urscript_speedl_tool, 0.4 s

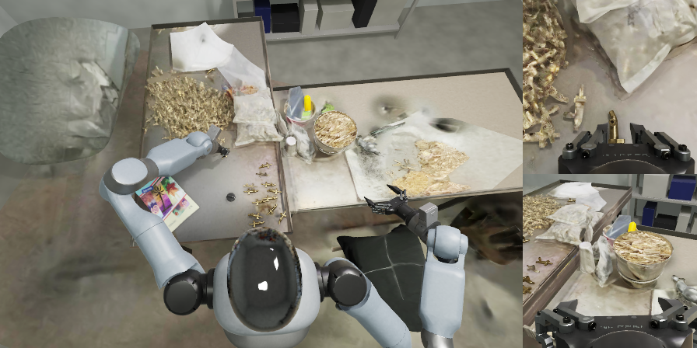R 424 959 311, -37 58 73, 89 -1 46, 103. L -191 1175 597, 22 91 35, 84 1 -54, 29. Camera 1219, -1 93 37, 100 1 0

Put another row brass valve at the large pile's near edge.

speedl(in_tool([0.000, 0.000, 0.000, 0.00, 0.00, 0.00]), a=5) # right
rq_move(0) # right
speedl(in_tool([0.064, 0.217, -0.059, -0.37, 0.02, 0.79]), a=5) # left
rq_move(181) # left
